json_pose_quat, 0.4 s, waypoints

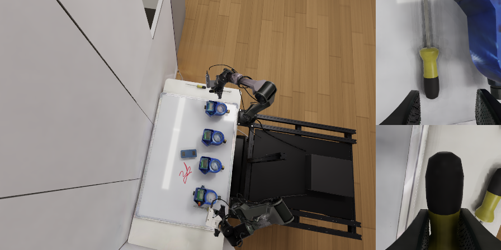R 239 -445 118, 11 -1 -99, 21 -98 3, 18. L 148 346 141, 23 -16 -96, -9 -99 14, 38. Camera 342 119 1288, 4 -24 -97, -99 -16 0
{"right": {"position": [0.239, -0.445, 0.118], "rotation": [0.011, 0.993, 0.106, 0.053], "gripper": 0.018}, "left": {"position": [0.148, 0.346, 0.141], "rotation": [0.076, 0.989, -0.038, 0.120], "gripper": 0.038}}

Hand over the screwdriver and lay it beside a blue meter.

{"right": {"position": [0.246, -0.383, 0.191], "rotation": [0.092, 0.924, 0.332, 0.164], "gripper": 0.000}, "left": {"position": [0.192, 0.260, 0.189], "rotation": [0.155, 0.966, -0.135, 0.159]}}
